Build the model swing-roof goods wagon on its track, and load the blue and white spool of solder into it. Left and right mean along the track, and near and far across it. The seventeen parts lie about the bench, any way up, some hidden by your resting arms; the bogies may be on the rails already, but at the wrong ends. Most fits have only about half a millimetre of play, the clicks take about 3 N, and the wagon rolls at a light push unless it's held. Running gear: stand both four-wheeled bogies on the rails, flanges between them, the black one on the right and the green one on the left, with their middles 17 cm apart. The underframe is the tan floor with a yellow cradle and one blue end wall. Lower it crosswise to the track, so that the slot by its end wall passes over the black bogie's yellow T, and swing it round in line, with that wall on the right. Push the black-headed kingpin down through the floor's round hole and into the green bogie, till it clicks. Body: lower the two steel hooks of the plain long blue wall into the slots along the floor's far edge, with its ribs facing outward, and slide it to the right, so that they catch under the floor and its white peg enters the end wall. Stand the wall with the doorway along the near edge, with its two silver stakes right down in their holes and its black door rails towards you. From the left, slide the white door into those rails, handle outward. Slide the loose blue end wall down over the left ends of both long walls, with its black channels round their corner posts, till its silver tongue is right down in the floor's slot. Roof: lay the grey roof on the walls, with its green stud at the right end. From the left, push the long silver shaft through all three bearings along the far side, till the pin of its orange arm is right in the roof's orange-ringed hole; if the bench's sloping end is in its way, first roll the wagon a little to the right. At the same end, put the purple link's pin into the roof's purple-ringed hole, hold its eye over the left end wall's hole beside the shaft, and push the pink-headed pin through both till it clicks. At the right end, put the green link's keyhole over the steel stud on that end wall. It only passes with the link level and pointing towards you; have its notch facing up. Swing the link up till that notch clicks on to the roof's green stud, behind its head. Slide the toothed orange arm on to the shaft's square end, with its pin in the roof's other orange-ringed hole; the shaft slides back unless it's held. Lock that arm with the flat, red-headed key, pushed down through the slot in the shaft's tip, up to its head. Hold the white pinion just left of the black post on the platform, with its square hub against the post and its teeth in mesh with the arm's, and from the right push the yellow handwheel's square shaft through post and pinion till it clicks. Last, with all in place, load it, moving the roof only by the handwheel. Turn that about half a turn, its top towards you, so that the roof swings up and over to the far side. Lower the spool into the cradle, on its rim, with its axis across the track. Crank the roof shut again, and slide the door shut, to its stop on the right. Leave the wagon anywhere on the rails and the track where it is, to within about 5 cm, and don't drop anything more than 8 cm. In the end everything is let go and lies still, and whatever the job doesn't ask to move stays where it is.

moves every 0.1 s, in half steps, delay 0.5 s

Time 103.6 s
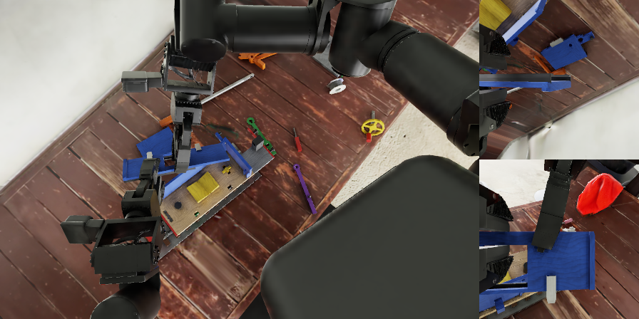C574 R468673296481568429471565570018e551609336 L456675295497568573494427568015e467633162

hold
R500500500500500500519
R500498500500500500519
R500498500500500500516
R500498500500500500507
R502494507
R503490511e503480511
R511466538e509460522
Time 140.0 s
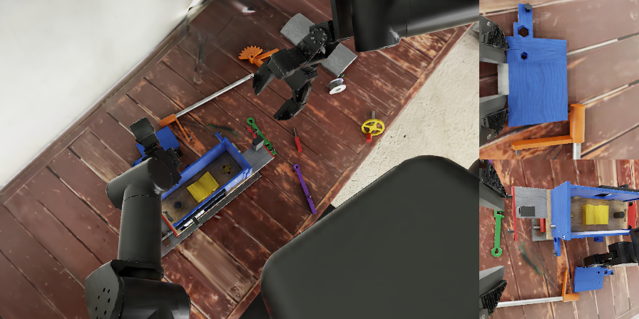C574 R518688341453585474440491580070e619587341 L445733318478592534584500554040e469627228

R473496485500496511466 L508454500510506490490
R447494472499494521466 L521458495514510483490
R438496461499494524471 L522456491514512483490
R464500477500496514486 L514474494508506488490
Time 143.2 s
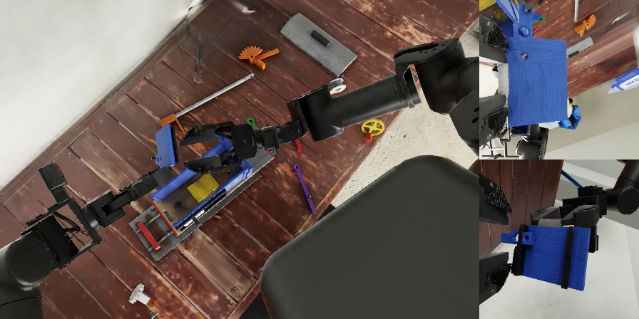C574 R469672304403495478481465592036e598629327 L466661292577519561539410480040e445616188

L500492497507502487490
L500488494509504481490
L501490493509506478490
L500494497507504487490
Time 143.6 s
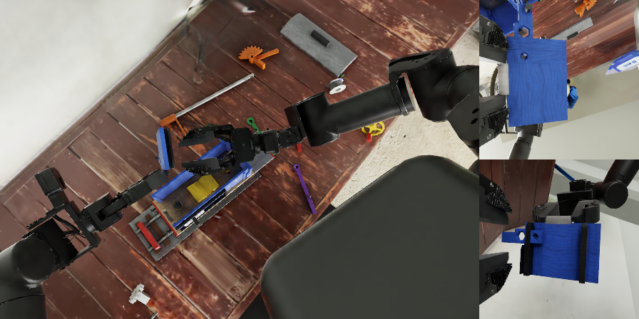C574 R469672304402493479483466593036e597632325 L466658290580507559528408474040e445617190

hold
L497498503
hold
hold
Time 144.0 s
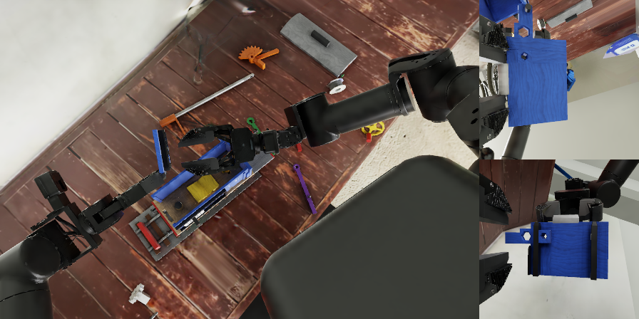C574 R468672304402492479483466593036e597632325 L466656289582494557515407468040e446618192

hold
hold
hold
R484498496
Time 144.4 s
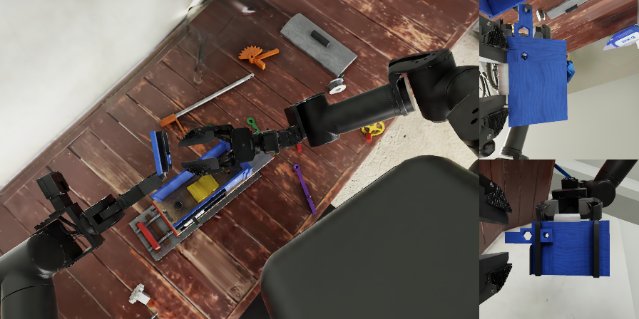C574 R468672304402492479483466593036e596632325 L466656289582492556514407467040e447619194

R470498494
R464496494
R470496499
R480496501500502500500
R486496500
R484496499
R483496498
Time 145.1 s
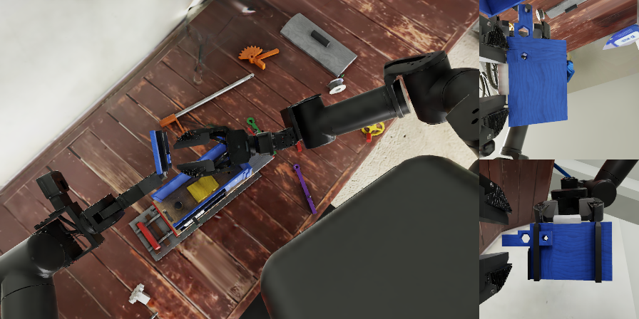C574 R464672302402492479483466593036e594633324 L466656289582492556514407467040e447619194

R483496501
R483498501
R486498500
R493498502501500501464
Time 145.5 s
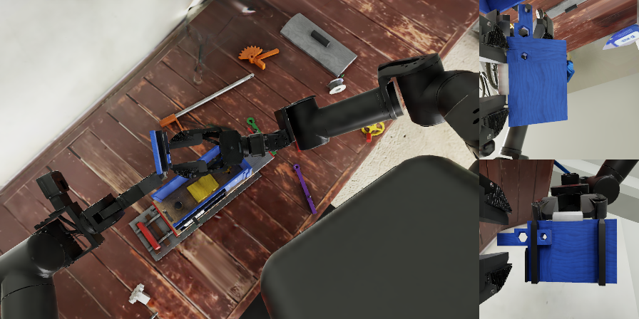C574 R461672302402492480484467593036e592634324 L466656289582492556514407467040e447619194

R497500503501500501464
R499498501500500500473
R499498499500500500483
R499498499500500500483
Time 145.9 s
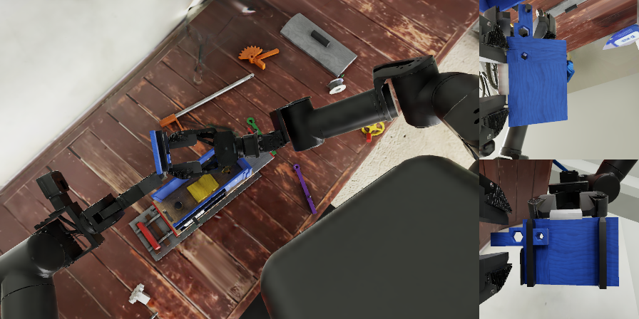C574 R458672301402492480484467593036e590635323 L466656289582492556514407467040e447619194

R499498499500500500483
hold
L501498499499500499519
L501498499499500499519
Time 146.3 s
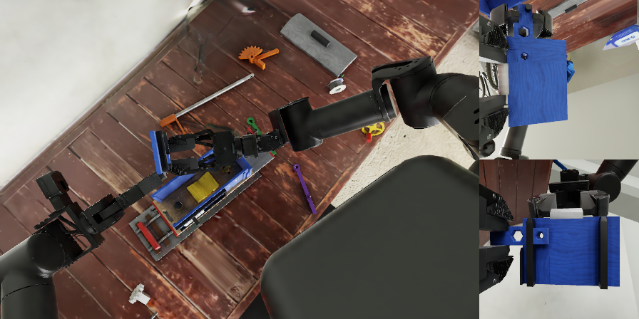C574 R458672302402492480484466593018e589635323 L466656289582492556514407467040e447619194

L500500500500500500517
L499502499499498501508
L491502495
L487502490
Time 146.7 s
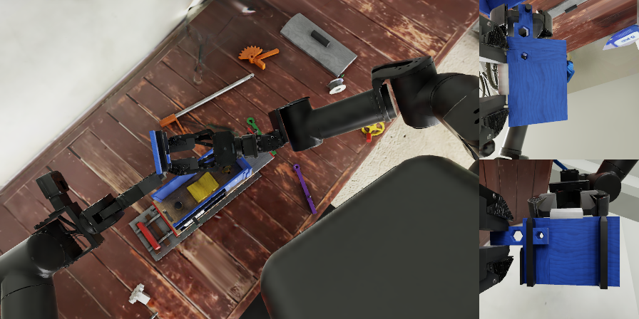C574 R458672302402492480484466593018e590635323 L466656289582492557514407467040e447619194

L477506484
L471506481
L473506482
L477506487
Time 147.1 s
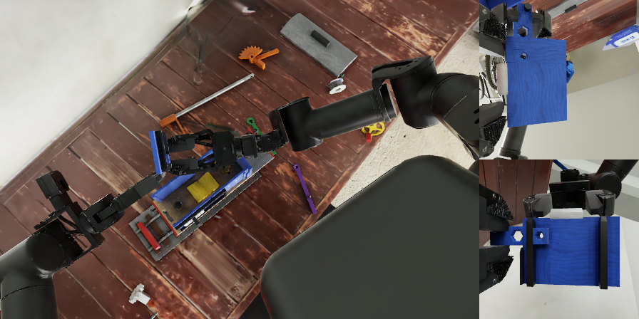C574 R458672302402492480484466593018e589635323 L466655289582492557514407467057e447618194

L481504488
L484504491
L486504492
L486504492
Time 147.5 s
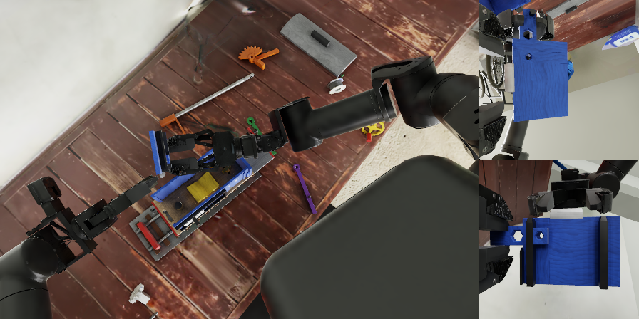C574 R458672302402492480484466593018e589635323 L461656285582492557513407467057e446617194

L488504492
L490504493
L493504496
hold
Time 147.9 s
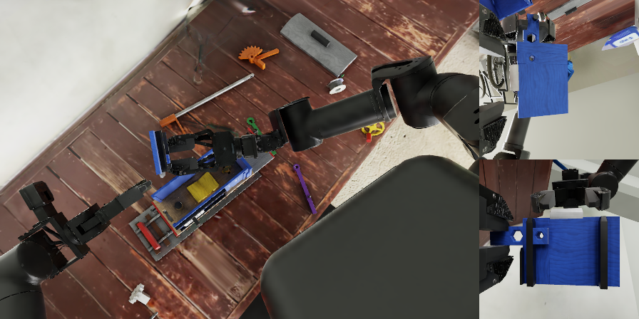C574 R458672302402492480484466593018e589635323 L458656283582492557514407467057e445617194

hold
hold
R497504500513492504490
R496508502527484506490
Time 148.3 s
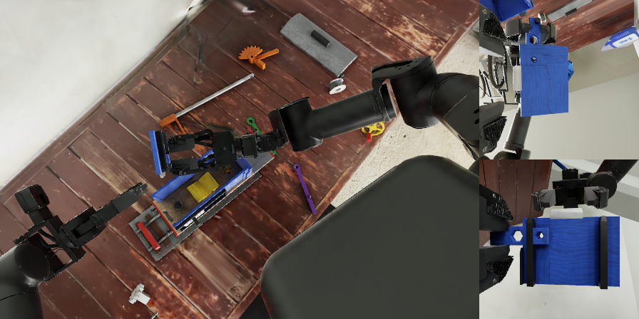C574 R458672302402492480484466593018e589635323 L456656282582492557514407467057e445616194

R492514509531484508490
R493514510531486508490
R493514507531484508490
R492512509531484508490
R492512509531484505490 L506502500505508515468
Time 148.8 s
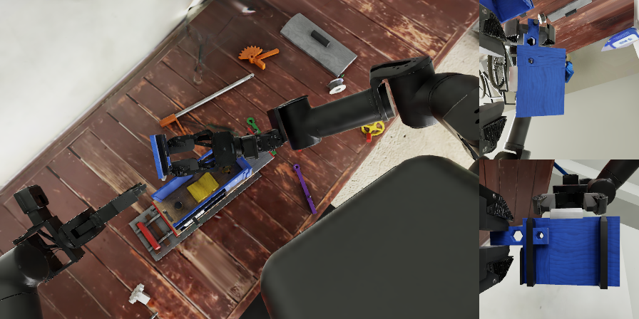C574 R457672300404492473479457588018e587635324 L456656282582492557514407467057e445616194

R493510510530486506490 L508506500508516529468
R493508507531484508490 L511500502510520534475
R495508506531484508490 L513502501510520534490
R493506510531484508490 L511502500511518532500
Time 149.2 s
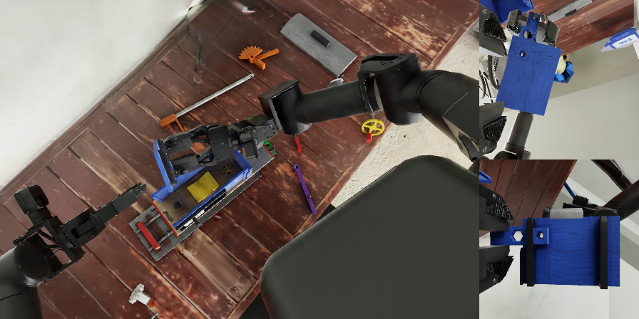C574 R456675301409493460473437573018e579633325 L456657282582492557514407467057e445616194

R493506507531484508490 L511502500511518532500
R493502507531484508490 L510500501512520534500
R495502506530484509490 L510498501512520534500
R495502506530484509490 L509498503512520534500
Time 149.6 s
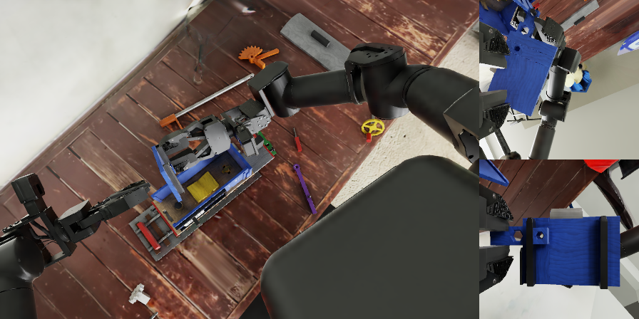C574 R456677301415500448469421552018e571631327 L458658282588509547530414459027e443613194

R494502503530484506490 L509496503512520534500
R496500504531484508490 L509494503514520532500
R497498503530484509490 L507492501514522529500
R499498504530484509490 L507494501514522529500
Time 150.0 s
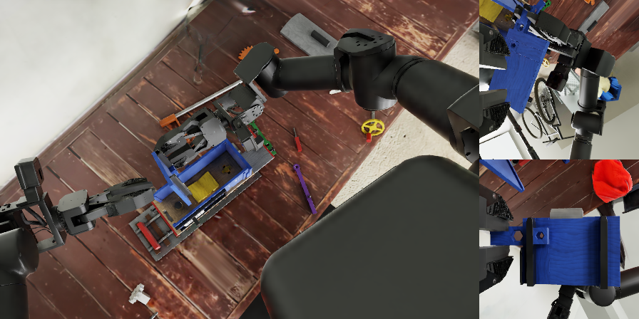C574 R455678301422508438469409528018e564626330 L459659282589527536544427448026e441609193

R497498503531484508490 L509494503515522531500
R497496503517490505490 L509494503515522531500
R499496501 L510492501514522529500
Re504508496 L510492501515524528500
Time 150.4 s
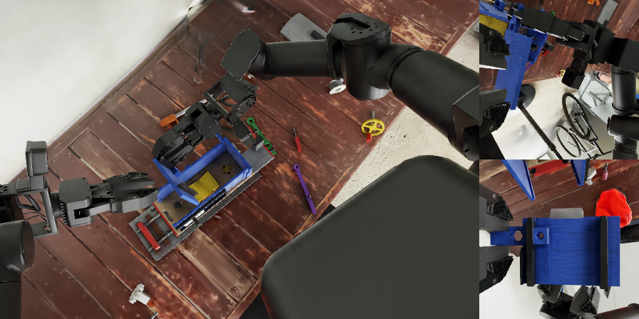C574 R455679301429519432471404504018e560621332 L460659282585545527551443435026e439605192

Re506508497 L508492500516524529500
L508492500516524529500
L510490501515524528500
L510492501516524526500
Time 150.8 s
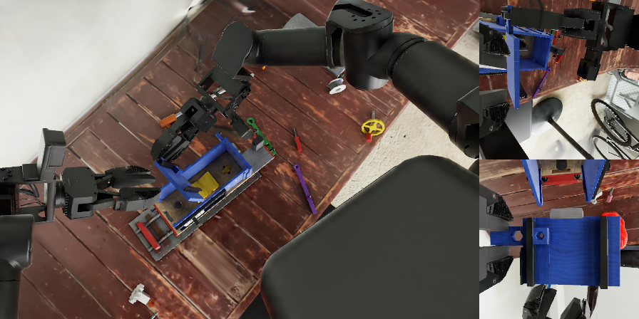C574 R454679302433525430476404489018e559618334 L461658283577561520550462422026e438602192

L511494500516526526500
L510494498516526526500
L510494498516526526500
L508494497515526525500
